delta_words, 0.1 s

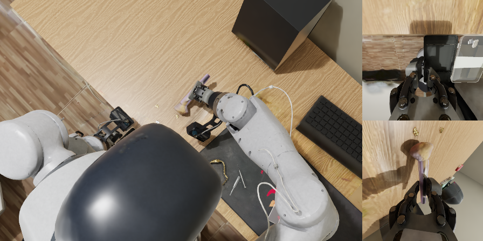R 44 1217 292, -48 77 42, -73 -62 28, 18. L -199 1282 146, 25 93 25, 72 -1 -70, 1. Camera 1275, 0 99 17, 100 0 0

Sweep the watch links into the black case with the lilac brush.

R left 3 down 1 near 2 ccw 1 close 18 L right 0 close 1
